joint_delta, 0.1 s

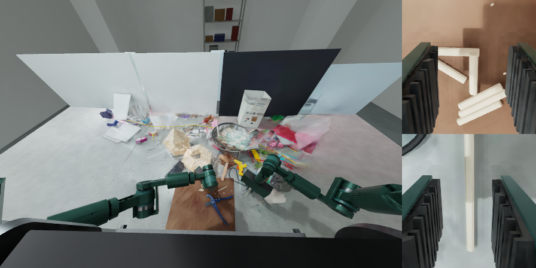R joints -85 66 58 -106 24 96 93, 291 -282 37, 0 0 -100, -68 -73 0, 21. L joints 46 115 -19 -39 -30 83 -37, 322 17 36, 7 8 -99, -66 -75 -10, 29. Torso joints 14. Base. Camera 59 0 844, 67 5 -74, 2 -100 -4

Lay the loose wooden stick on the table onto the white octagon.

R500500500502499498499499 L500500500500500500500501 B500500500
